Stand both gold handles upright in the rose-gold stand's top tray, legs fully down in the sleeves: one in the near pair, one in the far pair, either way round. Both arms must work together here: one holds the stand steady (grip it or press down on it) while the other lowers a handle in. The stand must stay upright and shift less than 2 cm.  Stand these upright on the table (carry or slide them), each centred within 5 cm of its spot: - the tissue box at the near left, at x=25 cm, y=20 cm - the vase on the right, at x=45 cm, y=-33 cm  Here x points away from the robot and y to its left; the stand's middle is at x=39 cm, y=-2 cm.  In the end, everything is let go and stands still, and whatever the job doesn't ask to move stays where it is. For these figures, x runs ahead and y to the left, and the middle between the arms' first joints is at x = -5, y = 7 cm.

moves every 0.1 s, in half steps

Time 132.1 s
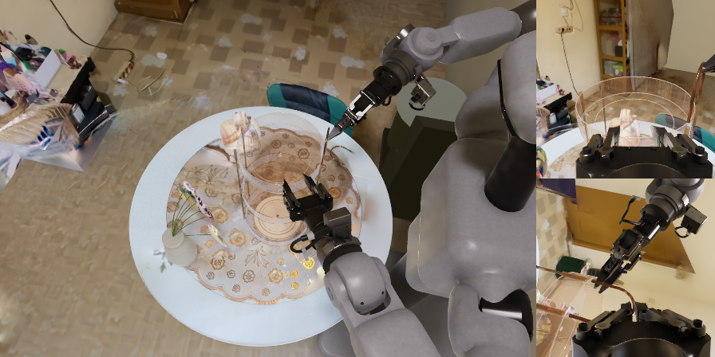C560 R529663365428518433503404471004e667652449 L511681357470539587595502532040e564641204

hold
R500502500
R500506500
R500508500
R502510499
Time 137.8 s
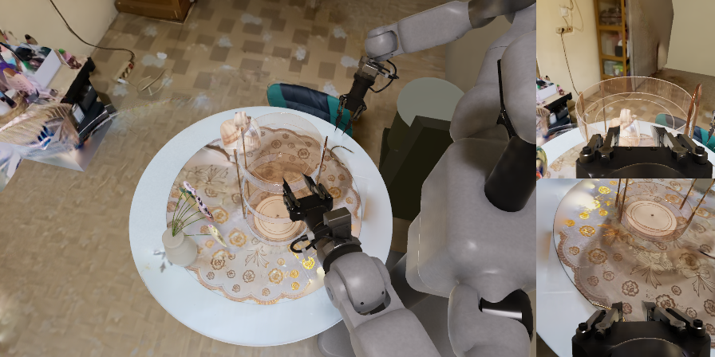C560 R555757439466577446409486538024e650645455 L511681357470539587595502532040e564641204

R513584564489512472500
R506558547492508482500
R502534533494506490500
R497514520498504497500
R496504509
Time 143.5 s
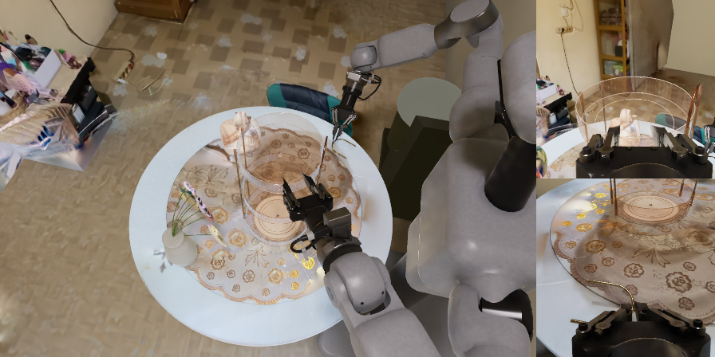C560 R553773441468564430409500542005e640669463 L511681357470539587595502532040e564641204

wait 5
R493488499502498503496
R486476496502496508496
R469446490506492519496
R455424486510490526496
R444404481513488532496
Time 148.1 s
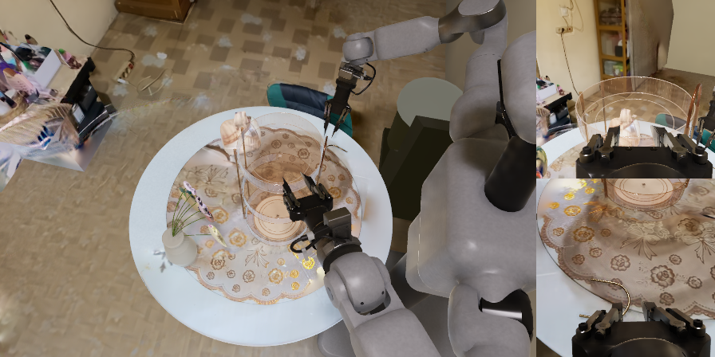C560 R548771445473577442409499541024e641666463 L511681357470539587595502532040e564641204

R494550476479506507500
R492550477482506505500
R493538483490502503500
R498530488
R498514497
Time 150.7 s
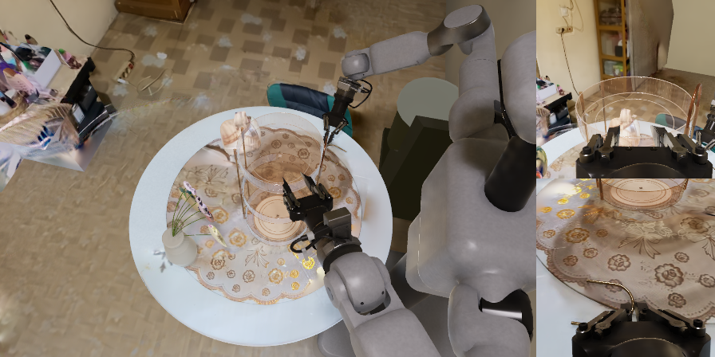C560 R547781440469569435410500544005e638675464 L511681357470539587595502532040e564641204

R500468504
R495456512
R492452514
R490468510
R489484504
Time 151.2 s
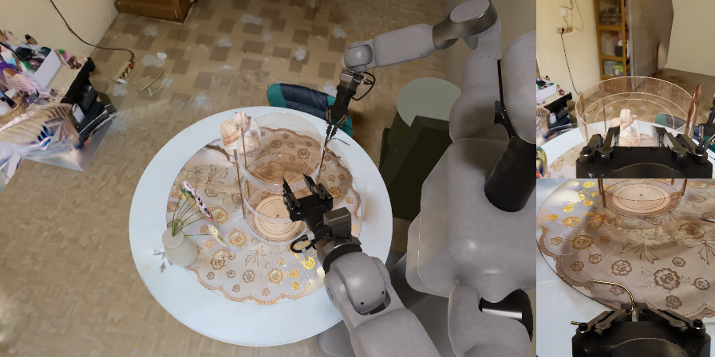C560 R548774443469570435410501544005e639670464 L511681357470539587595502532040e564641204

R490490499
R490490499
R490492499
R492494502
R494496501
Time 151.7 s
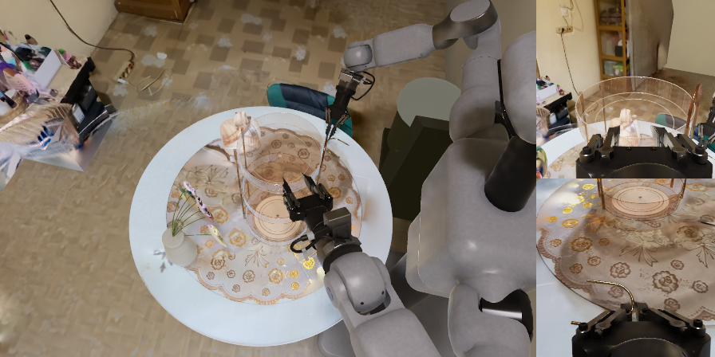C560 R547774442469569435410501544005e639670464 L511681357470539587595502532040e564641204

R497496502
hold
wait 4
R496494497501498502496
R494488497502498503496
R483468491504496511496
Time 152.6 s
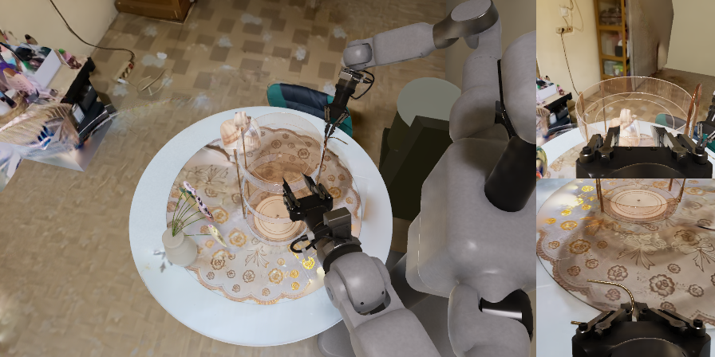C560 R546771442467569436410498544005e640669463 L511681357470539587595502532040e564641204

R476452486507492517496
R466430480508490523496
R459416475511488528496
R452402472513486532496
R446394466514486533496
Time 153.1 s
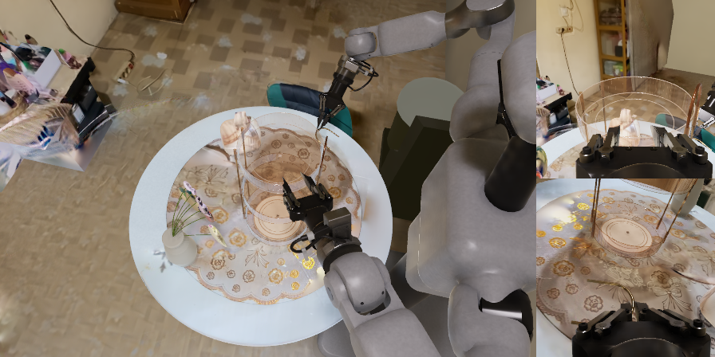C560 R535751438457566439410472534005e644660461 L511681357470539587595502532040e564641204

R445390467515488535496
R446390466515486535496
R447390468515486535496
R444390470516488537496
R444390470516488537496
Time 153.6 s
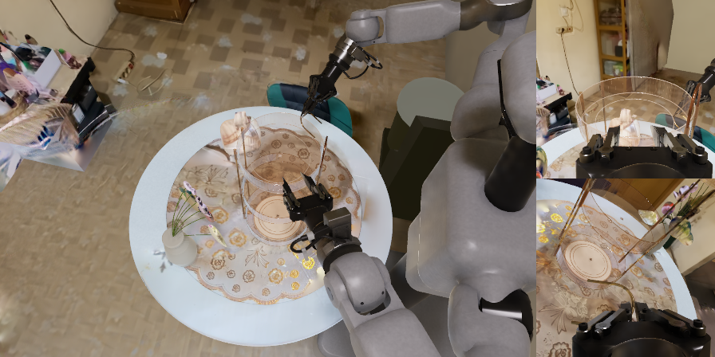C560 R521723431442558443422441519005e649655459 L511681357470539587595502532040e564641204

R446390469516488537496
R444390470516490537496
R446390469516490537496
R445390467516490537496
R444390470517490539496
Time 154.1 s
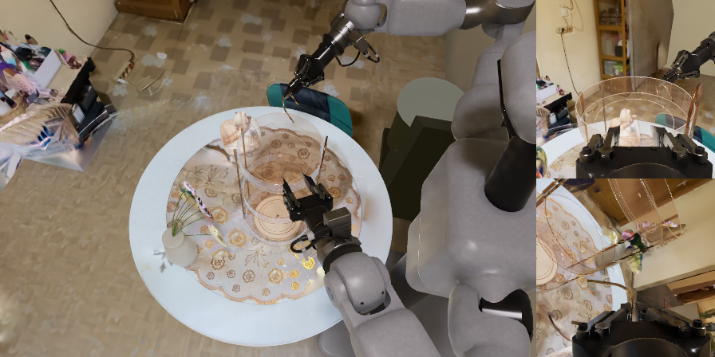C560 R507694424430545445445416501005e648660460 L511681357470539587595502532040e564641204

R444390465517492539496
R442392462516494537496
R443392452514494538496
R443394447513494539496
R447406431511496535496
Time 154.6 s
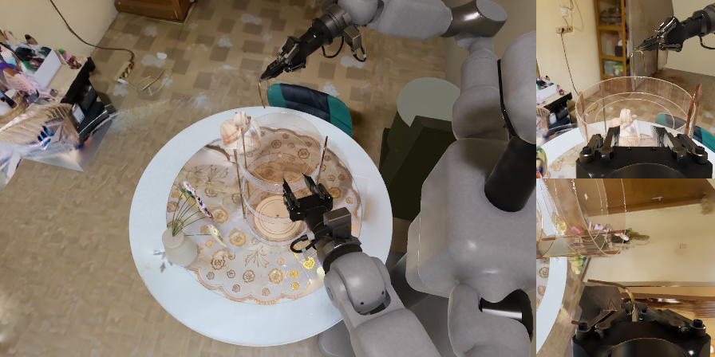C560 R491668414420528447476404487005e637674464 L511681357470539587595502532040e564641204

R449418416507498533496
R457444395506496527496
R465466384503496521496e403580495
R475490386502498515496e414570489
R484506394500498509496
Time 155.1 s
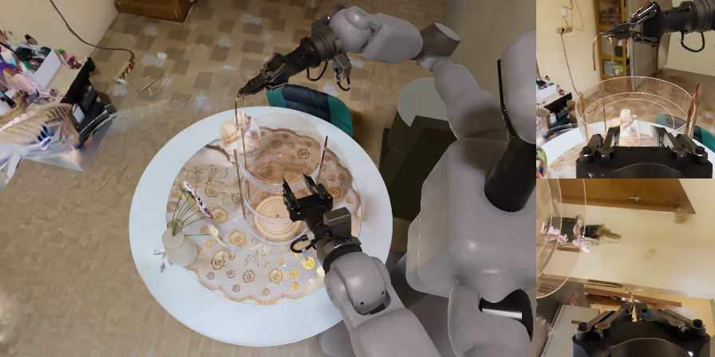C560 R481658390416513448495402483005e615692464 L511681357470539587595502532040e564641204

R491514418
R494514437
R497510463
R500508475
R500506491
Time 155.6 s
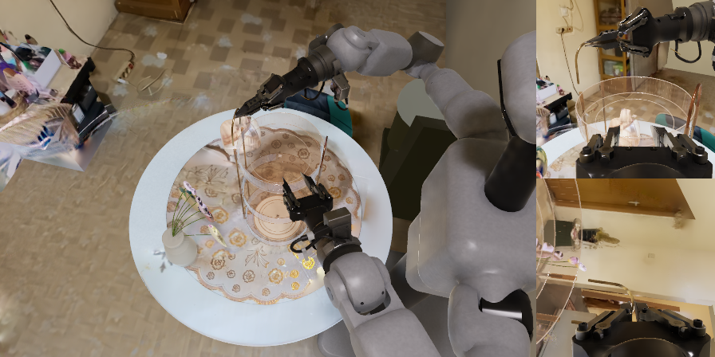C560 R480660379416512447496402483005e607696462 L511681357470539587595502532040e564641204

R502504495
R501504497
R499504498
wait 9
R503502501502502499496
R505506502505504497496
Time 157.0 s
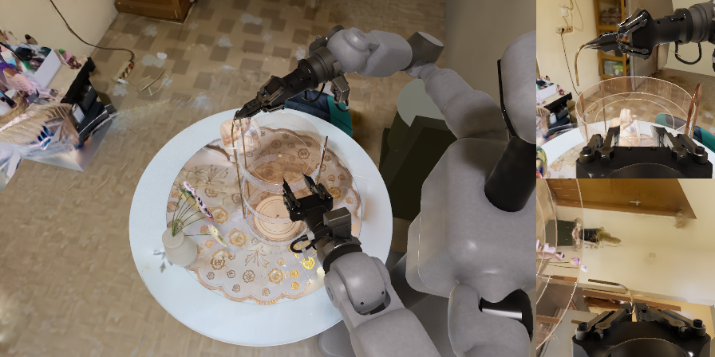C560 R480661378416513448496402482005e607696462 L511681357470539587595502532040e564641204

R504506500
R503502501
hold
hold
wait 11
R499502498503500501496
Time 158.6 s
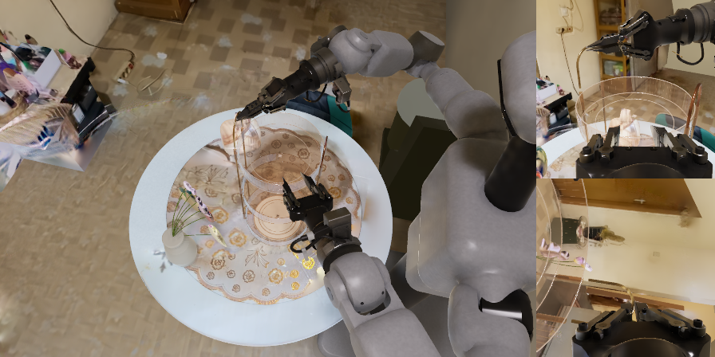C560 R480662378415515449495402480005e607696462 L511681357470539587595502532040e564641204

hold
R499504498
R499504498
R500506500
R500508500
R500510500
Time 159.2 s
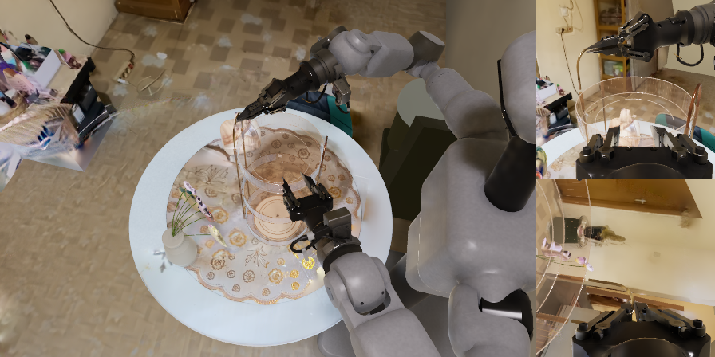C560 R480663378415515449495402480005e608696462 L511681357470539587595502532040e564641204

R498512501
R498516501
R498518501
R500520500
R500522500
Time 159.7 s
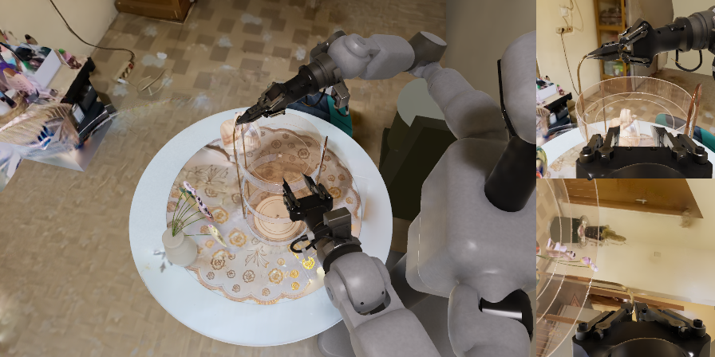C560 R480666378415515449495402480005e609696462 L511681357470539587595502532040e564641204

R500526500
R500526500
R500518500
R500508500
hold
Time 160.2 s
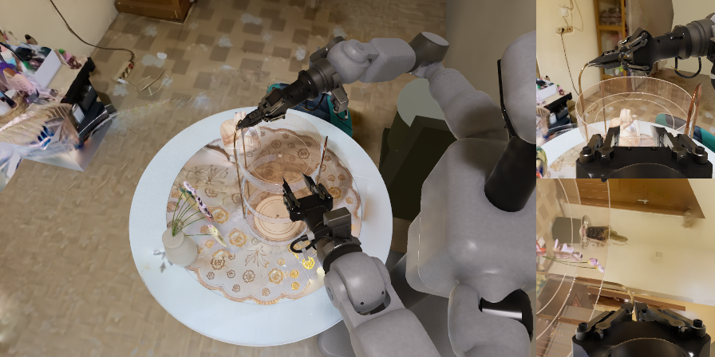C560 R480670378415515449495402479005e611697463 L511681357470539587595502532040e564641204

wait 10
R499500498500500500524
R499500498500500500524
R500500500500500500519
R500498500500500500505
hold
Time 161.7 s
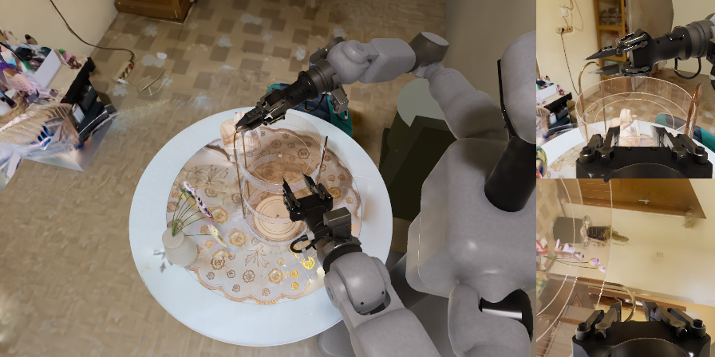C560 R480670378415515449495402479027e612696463 L511681357470539587595502532040e564641204

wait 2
R505496504 L502502499
R511496508 L502500499
R525486516 L502498499
R534480520 L502496499
R534476540495506496500 L502490499
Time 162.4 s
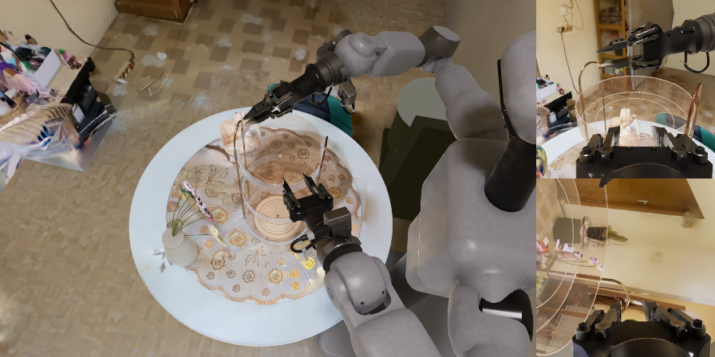C560 R485667382415516449494402480028e620690464 L511681356470539587595502532040e565641204

R532482558488512491500 L502482499
R521506587476522481500 L503466496
R513532605466528473500 L502452492
R503560608465530469500 L502446471505498504500
R500574606465532469500 L503448452507498505500
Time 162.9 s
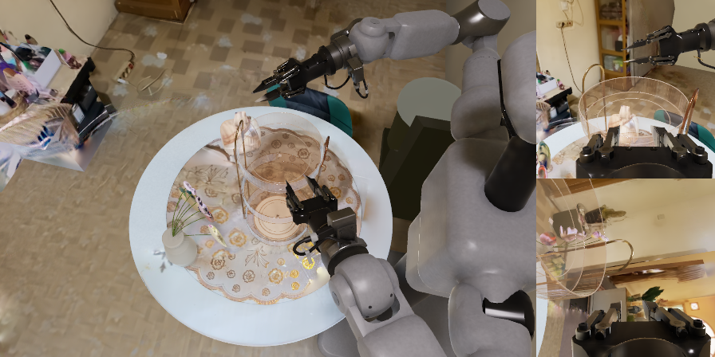C560 R490672404410521463473404511028e641669463 L513676351470542586595501533040e569648201

R498592595462530469500e539422483 L483474436513494507500
R498596591460530470500 L462498427516490507500
R495604585460528470500 L450518427517490506500
R495606581460528470500 L443522431520488507500
R495608576460528470500 L432536435522488506500
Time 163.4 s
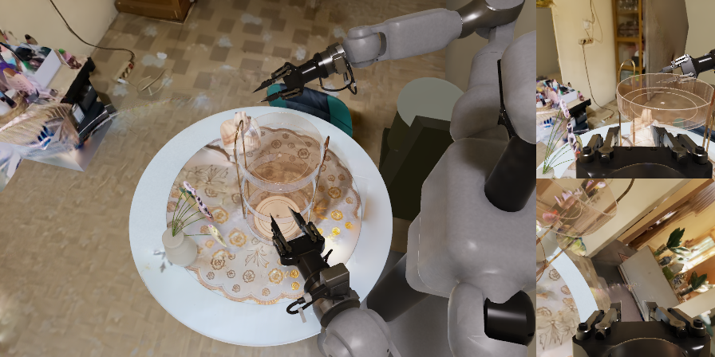C560 R488696425409534475458426552028e644661461 L502682333461530587592503540040e579687194

R494610572458528471500 L426546438522490506500
R495612569458528471500 L421560441522492506500e550548507
R496614566461530471500 L417570446522492506500e533516502
R496614562461530471500 L417584450519494505500
R497616559459530472500 L419584458517496506500
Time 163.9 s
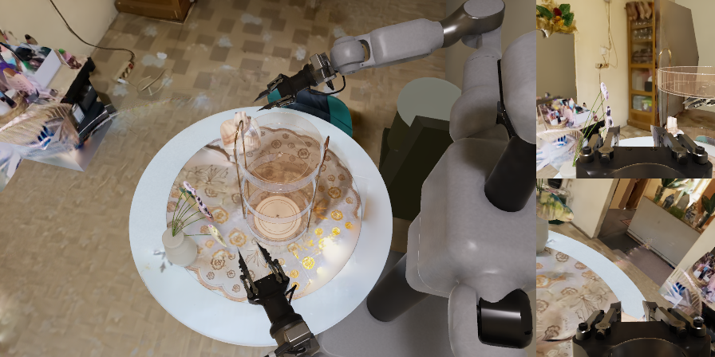C560 R487724440415549482461463584028e640670463 L484699321456512589590501544040e587701197

R496610555460528474500 L418584464517498506500
R496604550466526476500 L420582467516500507500
R498572538477518483500 L415586472516500507500
R500546525485512490500 L412582478517500509500
R501522513493506495500 L408582487513502507500
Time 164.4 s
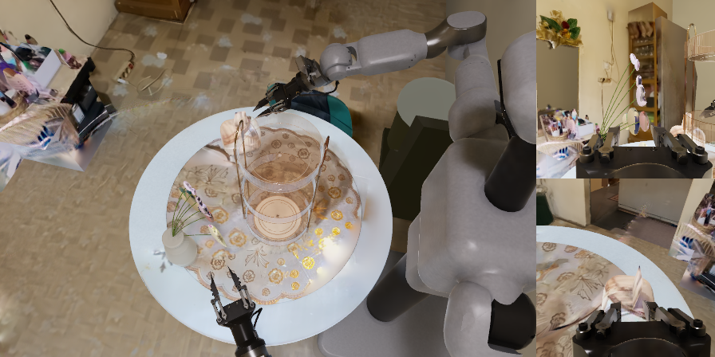C560 R486742449420557483472489595028e635681464 L467722316459498591591500541040e577715205

R501512506 L406580491510502506500
R502504503 L402576502506504506500
R502504503 L403580511501506502500
R501504502 L408564520496506500500
R501504502 L413556526491506500500
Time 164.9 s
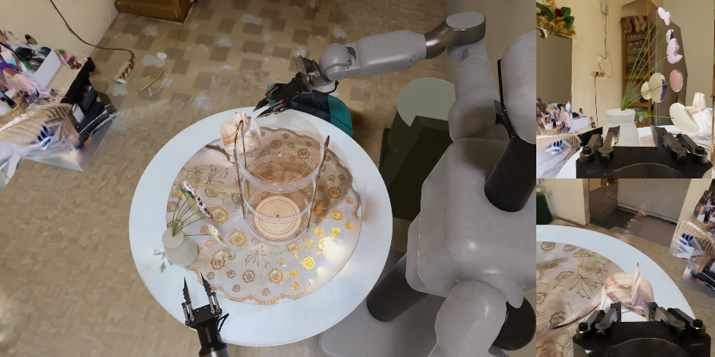C560 R486743449420558483472490596028e635682464 L447744320466499594594500534040e559731224

L437532522493504499500
L456514516496502500500
L477502504
L487492501
L492490498
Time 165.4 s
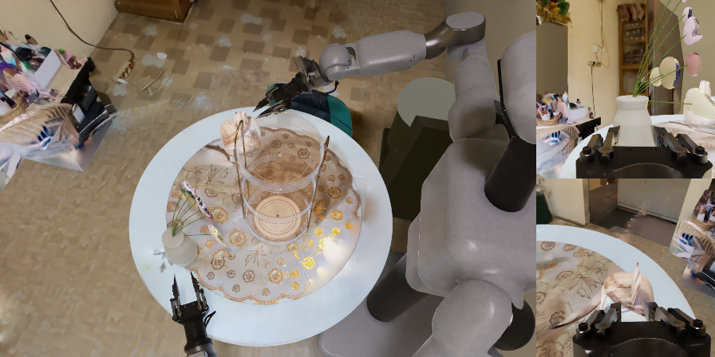C560 R486743450420558483472490596028e635682464 L440749323468503595595500532040e550731231

L495488498
L495490498
L495490498
L495490498
L496492500
L497496499
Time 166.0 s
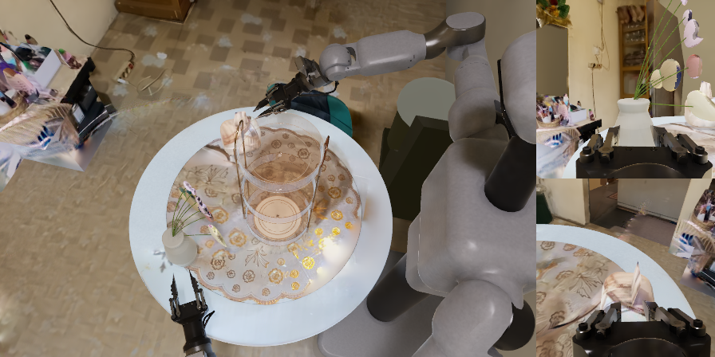C560 R486743450420558483472490596028e635682464 L440748323468502595595501532040e550731231

hold
hold
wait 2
R495504498500500500540 L498500508500500500538
R487508498500500500540 L495500516500500500538
R470514496500500500540 L490498535500500500527
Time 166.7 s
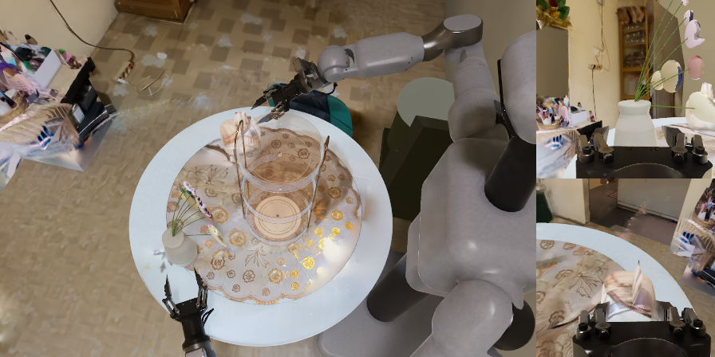C560 R485744449421558483472490596058e634684464 L439748324467502595595502533070e549732232

R456520495498500501530 L487502551499500498508
R447528491496498500519 L484502566
R442534494497500499508 L481502568
R455536498 L481502568
R473538497 L479502565
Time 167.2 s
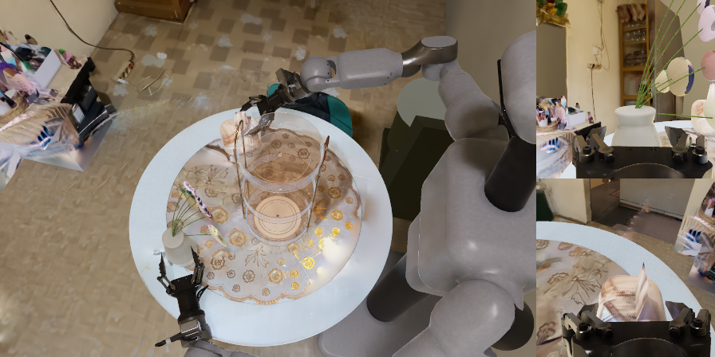C560 R473754447421559482472492596087e623700462 L434748341467502594594501533078e543733241

R488532502 L484502553
R494526501 L487502542
R497516504 L490504524
R501516502e495492503 L496504514
R504514503e497490504 L498506505
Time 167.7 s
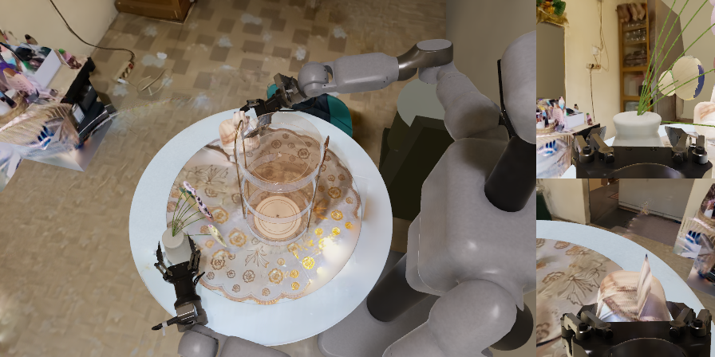C560 R471757446420557482472492596088e621701461 L432747348467502595595501533078e540734247

R506514503 L499506503
R506514503 L501504502
R506514503
R506512503 L501504502
R506512503 L501504502
R506512503
R505512502
R505512502
R506512503
R506512503
R505512502
R505512502
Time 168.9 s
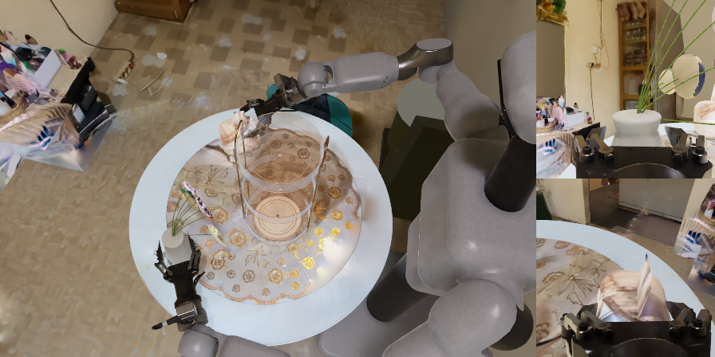C560 R471757446420557482472492596088e621701462 L432748348467502594595501533078e540734247

R506512503501500497484 L500500500500500500460
R506512503501500497484 L500500500500500500460
R505512502501500497485 L500500500500500500460
R505512502 L500500500500500500460
R506512503 L500500500500500500460
